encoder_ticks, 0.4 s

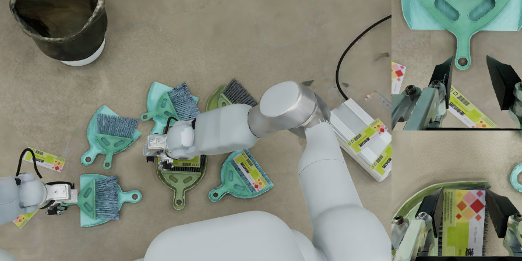R joints 3 85 -100 66 75 -28 1, 383 78 52, 11 29 -95, 97 -25 3, 45. L joints -22 -39 126 -85 -30 6 13, 305 382 78, 3 -10 -99, -99 14 -4, 35. Camera 88 22 1473, 25 -5 -97, -20 -98 0
2081,3015,911,2801,2903,1726,2064,45,1803,1605,3478,1081,1707,2118,2193,35

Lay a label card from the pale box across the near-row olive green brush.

2073,3022,905,2778,2895,1734,2044,40,1803,1605,3478,1081,1707,2118,2193,36
